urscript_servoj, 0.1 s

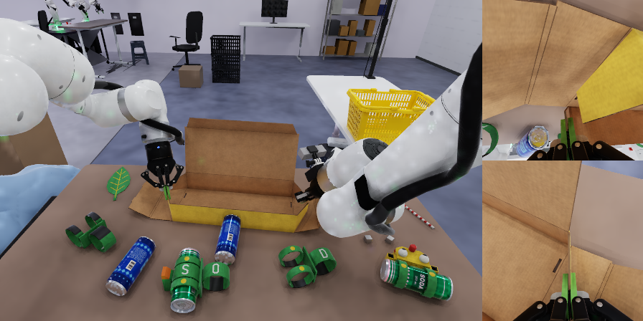R joints 16 9 6 -149 -1 192 0, 534 -184 46, 54 24 -81, 43 -90 2, 4. L joints -3 31 -10 -94 -14 93 -26, 516 234 60, -54 -22 -81, 37 -93 0, 4. Camera -113 2 595, 84 1 -54, 2 -100 1
servoj([0.2818, 0.1541, 0.1134, -2.5952, -0.0159, 3.3545, 0.0020]) # right
rq_move(244) # right
servoj([-0.0472, 0.5362, -0.1667, -1.6354, -0.2391, 1.6286, -0.4609]) # left
rq_move(244) # left

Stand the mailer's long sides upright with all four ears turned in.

rq_move(255) # right
servoj([-0.0499, 0.5361, -0.1650, -1.6342, -0.2327, 1.6269, -0.4668]) # left
rq_move(192) # left
